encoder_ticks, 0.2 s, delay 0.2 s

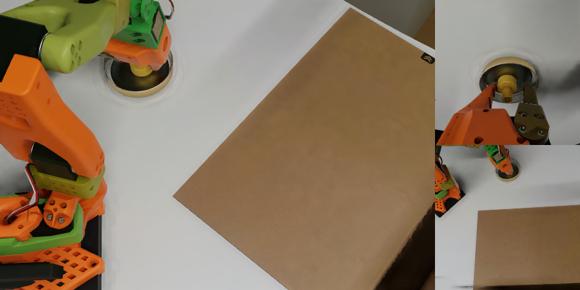R joints -70 -4 42 36 92, 63 191 17, 9 25 -96, -94 35 0, 32. Camera 119 -178 536, 3 45 -89, 100 -8 -1
1247,1997,2530,2463,3090,32

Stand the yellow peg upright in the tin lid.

1248,1976,2521,2496,3089,32
